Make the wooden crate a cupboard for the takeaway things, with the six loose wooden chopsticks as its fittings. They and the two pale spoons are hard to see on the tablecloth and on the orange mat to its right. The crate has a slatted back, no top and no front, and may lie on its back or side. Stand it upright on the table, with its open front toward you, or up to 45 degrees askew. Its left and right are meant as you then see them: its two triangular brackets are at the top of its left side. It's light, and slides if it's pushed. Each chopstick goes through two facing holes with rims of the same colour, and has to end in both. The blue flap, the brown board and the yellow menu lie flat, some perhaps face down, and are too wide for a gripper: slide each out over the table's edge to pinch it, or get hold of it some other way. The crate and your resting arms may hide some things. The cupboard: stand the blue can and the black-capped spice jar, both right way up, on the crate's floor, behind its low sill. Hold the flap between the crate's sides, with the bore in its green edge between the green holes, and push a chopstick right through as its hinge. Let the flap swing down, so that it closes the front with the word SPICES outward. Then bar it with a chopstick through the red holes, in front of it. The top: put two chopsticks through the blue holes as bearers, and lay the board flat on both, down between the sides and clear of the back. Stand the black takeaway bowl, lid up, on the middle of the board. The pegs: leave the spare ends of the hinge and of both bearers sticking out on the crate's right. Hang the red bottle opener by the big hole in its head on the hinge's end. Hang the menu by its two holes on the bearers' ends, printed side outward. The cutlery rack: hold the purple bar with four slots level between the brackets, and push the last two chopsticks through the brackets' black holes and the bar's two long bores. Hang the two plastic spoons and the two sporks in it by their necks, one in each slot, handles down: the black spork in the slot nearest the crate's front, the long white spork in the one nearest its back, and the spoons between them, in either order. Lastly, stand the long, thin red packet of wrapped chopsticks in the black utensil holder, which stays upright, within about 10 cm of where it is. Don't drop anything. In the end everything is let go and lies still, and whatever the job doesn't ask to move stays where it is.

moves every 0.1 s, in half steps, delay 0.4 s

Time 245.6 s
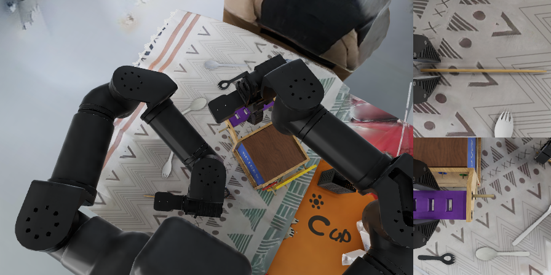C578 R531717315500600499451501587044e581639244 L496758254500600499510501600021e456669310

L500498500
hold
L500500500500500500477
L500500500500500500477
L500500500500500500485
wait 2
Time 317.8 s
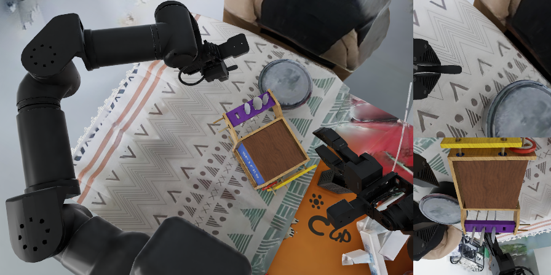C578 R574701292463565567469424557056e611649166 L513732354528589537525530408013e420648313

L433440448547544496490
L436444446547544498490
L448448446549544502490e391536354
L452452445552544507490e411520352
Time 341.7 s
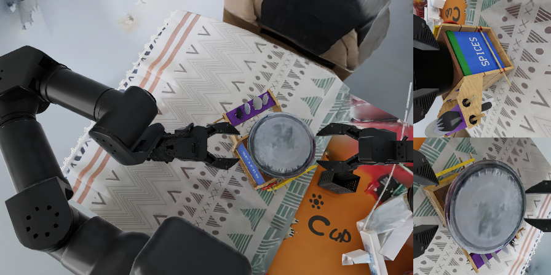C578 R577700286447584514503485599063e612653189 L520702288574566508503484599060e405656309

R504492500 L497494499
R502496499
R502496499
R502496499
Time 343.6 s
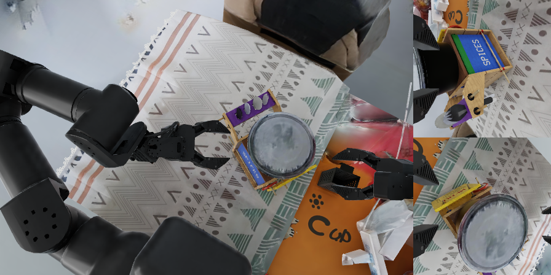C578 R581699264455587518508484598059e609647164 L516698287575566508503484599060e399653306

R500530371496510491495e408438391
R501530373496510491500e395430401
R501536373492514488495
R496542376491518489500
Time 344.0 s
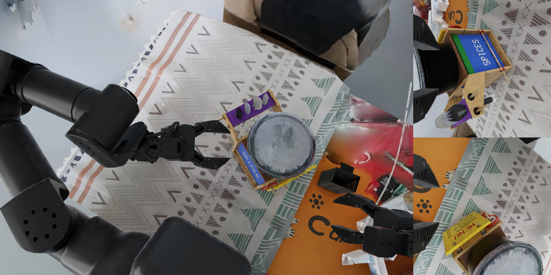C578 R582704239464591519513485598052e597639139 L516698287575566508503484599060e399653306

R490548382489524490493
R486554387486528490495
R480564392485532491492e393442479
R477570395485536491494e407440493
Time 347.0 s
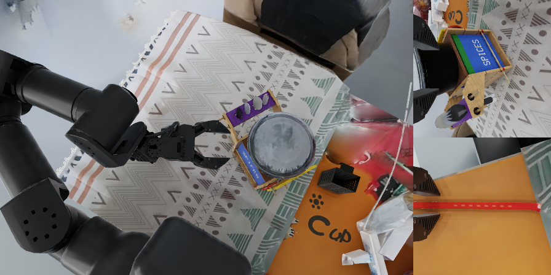C578 R576756166500600500573500569028e559621114 L516698287575566508503484599060e399653306

R500506500
R500506500
R500506500
R502506499
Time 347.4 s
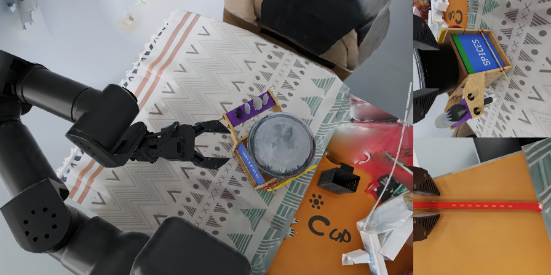C578 R576757166500600500573500569028e561623114 L516698287575566508503484599060e399653306

R502506499
R500500500
hold
R500498500
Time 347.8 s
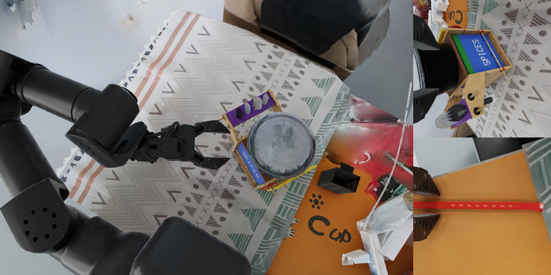C578 R576758166500600500573500569028e561624114 L516698287575566508503484599060e399653306

R500496500
hold
R497498499500500500472
R497500499500500500472
R497500499500500500481
R497500499500500500486
R497498499500500500486
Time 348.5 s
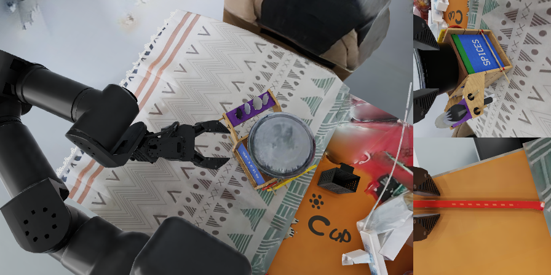C578 R576758167500600500573500569020e561624114 L516698287575566508503484599060e399653306

R497498499501500502486
R497480499
R500462496
R501436497
R501418497
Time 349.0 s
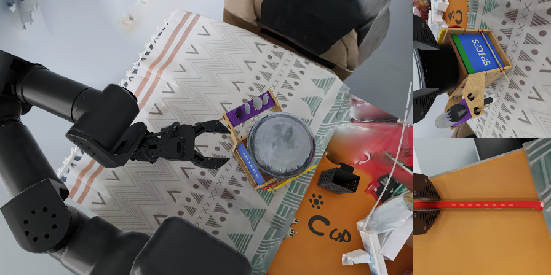C578 R576758167500600501573499569015e560622114 L516698287575566508503484599060e399653306

R503446498
R505482497e491480508
Re508494505
hold
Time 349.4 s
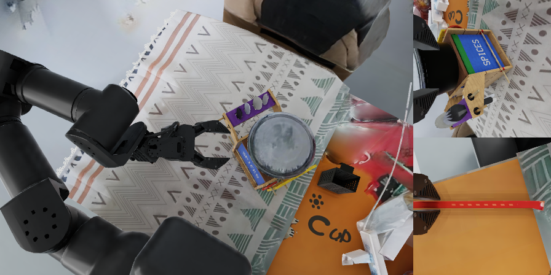C578 R575746167499600501573500569015e553616115 L516698287575566508503484599060e399653306

hold
hold
R505492508502496496490
R513486516506494491490
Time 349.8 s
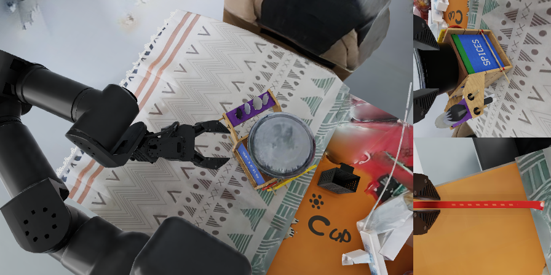C578 R576744166500600501573500569015e548611116 L516698287575566508503484599060e399653306

R531468533516486480490
R547454546524478470490
R559442557530474462490
R565436563532472458490
R569434562533470455490e474478515
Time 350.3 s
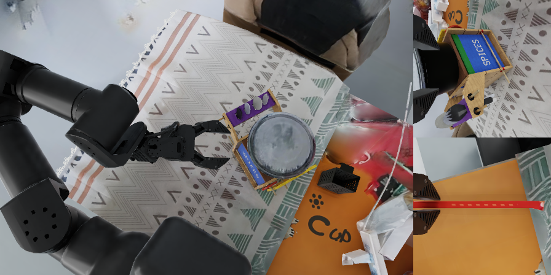C578 R579741171507599507568490572015e544609117 L516698287575566508503484599060e399653306

R570434564534470457490e494488509
R564436561530470459490
R569434565534470457490
R569432570536468456490e527542475
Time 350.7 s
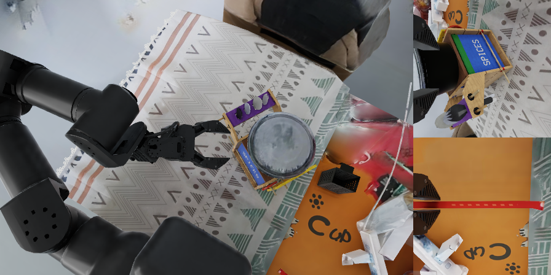C578 R593727186533588536543453577015e535606118 L516698287575566508503484599060e399653306

R569434570536470456490e546548475
R565436570534470457490
R563436571534470457490
R550436577527470454490
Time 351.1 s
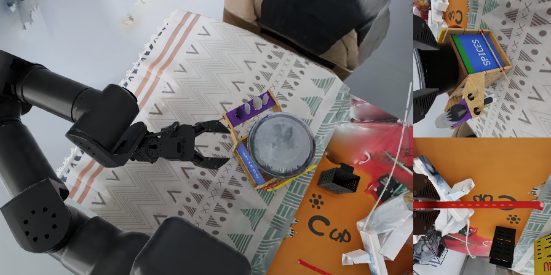C578 R606713200545563564506427568015e537610116 L516698287575566508503484599060e399653306

R538436580522472453490
R514438588516476451490e564554499
R502442592510478449490e565544505
R473446601501480447490
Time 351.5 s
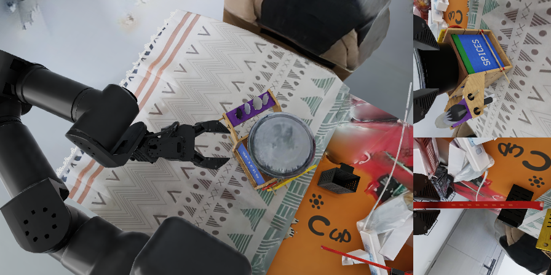C578 R618700215543531585466418547015e548622112 L516698287575566508503484599060e399653306

R462444603496484443490
R446442609496486443490
R445444610494486442490e581522533
R442444609491486442490e588512543
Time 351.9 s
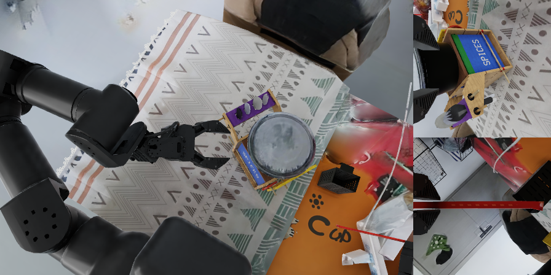C578 R619688233536511592431437535015e560633112 L516698287575566508503484599060e399653306

R441448607491486442490
R452472584492490455490
R465492561497492469490
R482516528499496484490
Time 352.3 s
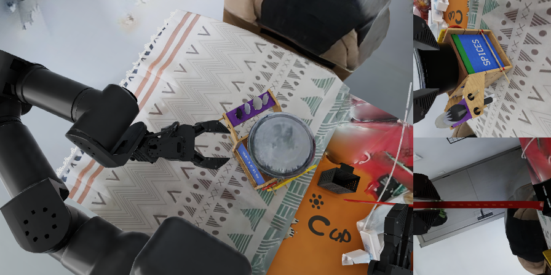C578 R609677255531502595408475530015e574639117 L516698287575566508503484599060e399653306

R498530508
R504530500e517498515
R503520501e513494513
R502512499
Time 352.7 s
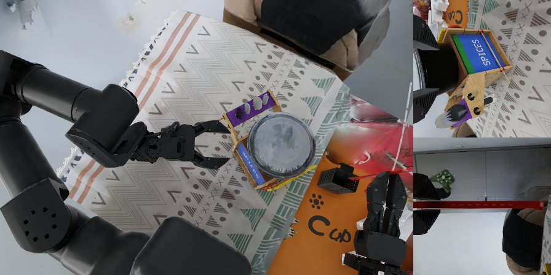C578 R601674268525498597403499525015e585642125 L516698287575566508503484599060e399653306

R503506498
R503504498
R503504498
R503504498
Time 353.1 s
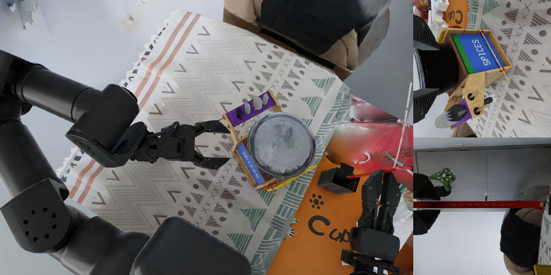C578 R601678268525498597403499525015e588642127 L516698287575566508503484599060e399653306

hold
hold
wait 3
R500506500
R500512500
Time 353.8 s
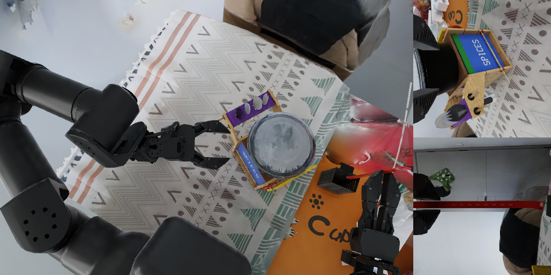C578 R602678268526499597403499526015e589643128 L516698287575566508503484599060e399653306

R499528503
R499540503
R500556504495498503490
R502566506493498504490
R503570512489500505490
R504574517484500505490
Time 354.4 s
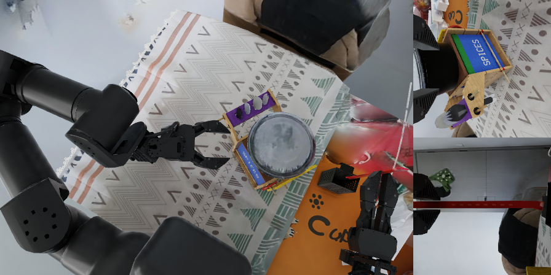C578 R602683268526498597403499526015e591644130 L516698287575566508503484599060e399653306

R506572520483498506490
R508574519484500508490e530508543
R504562517487500506490e528506539
R500552512491498504490
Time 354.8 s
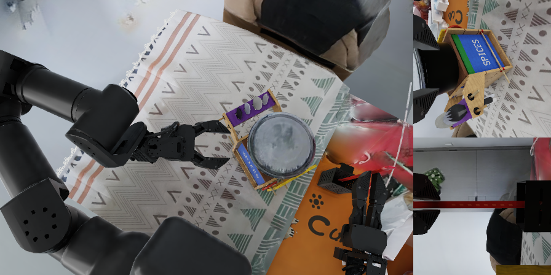C578 R603696270525506597403498526015e596647136 L516698287575566508503484599060e399653306

R500536504494500502490
R500524500
R497514499
R500510500498500501490
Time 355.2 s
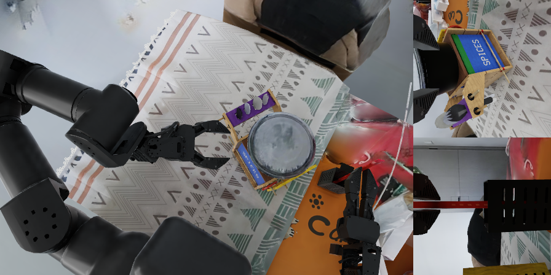C578 R604709273525516596403496526015e601649142 L516698287575566508503484599060e399653306

R498504501
hold
hold
hold
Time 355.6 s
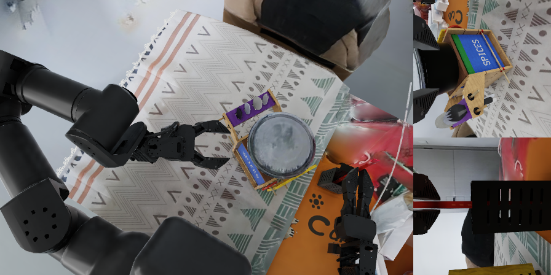C578 R604713273525518595404496526015e602650144 L516698287575566508503484599060e399653306

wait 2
R498498501500498500514
hold
R503498501500500500515
R503500501500502500509
R502500499500500500509
R500500500500500500506
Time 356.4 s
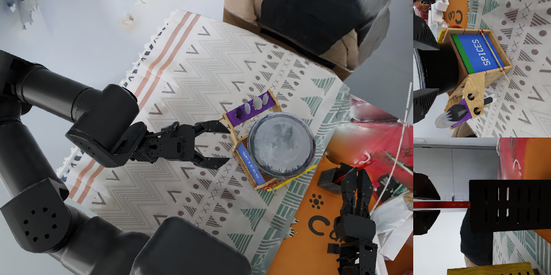C578 R603713273524518595403496525023e602650144 L516698287575566508503484599060e399653306

R497496481
R492492462
R487490439
R483488425
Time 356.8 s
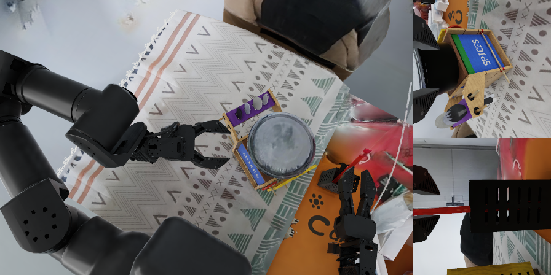C578 R604713273524518595403496525034e601649143 L516698287575566508503484599060e399653306

R486490430
R488494441
R492494462
R497498473e494480494
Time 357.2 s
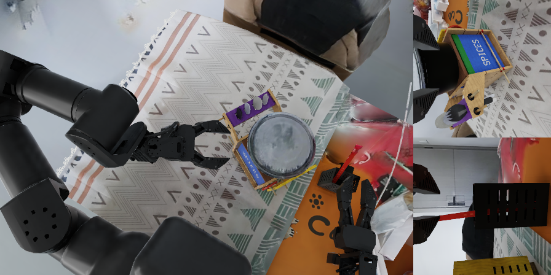C578 R601710263524518595403496525034e597646137 L516698287575566508503484599060e399653306

R497498488e501488502
R498502494
hold
hold
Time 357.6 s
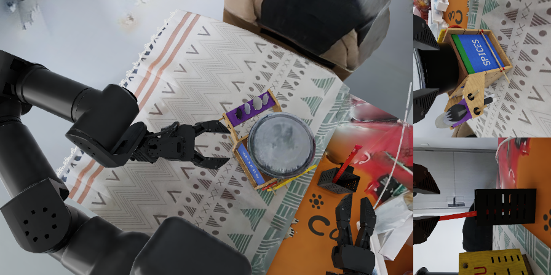C578 R599709255525518595403496526034e592641131 L516698287575566508503484599060e399653306

hold
hold
hold
hold
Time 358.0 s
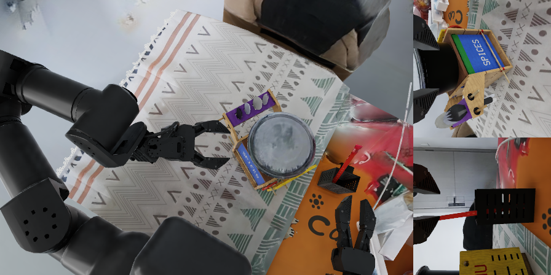C578 R599709254524518595403496526034e592640131 L516698287575566508503484599060e399653306

hold
hold
hold
hold
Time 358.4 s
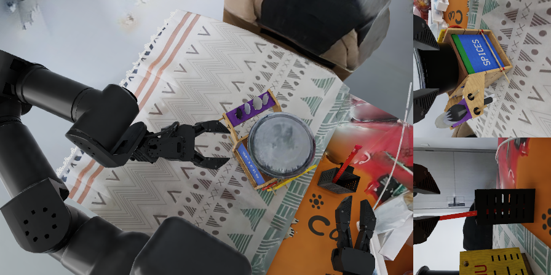C578 R599709254525518595403496526034e592640131 L516698287575566508503484599060e399653306

hold
hold
hold
hold
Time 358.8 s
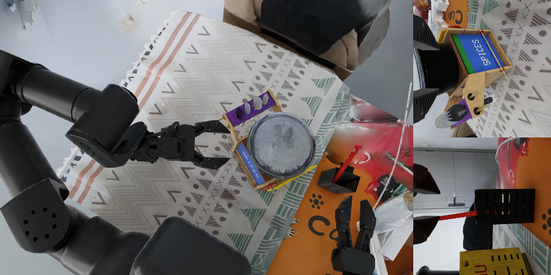C578 R599709254525518595403496526034e592640131 L516698287575566508503484599060e399653306

done
